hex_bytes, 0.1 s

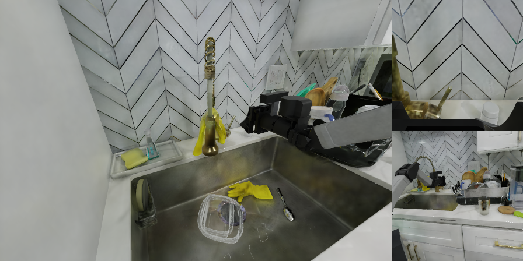R 201 252 555, -38 4 92, 93 0 38, 50. Camera 600, -2 44 90, 100 5 0

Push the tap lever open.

8048057F67FF7F27FA547
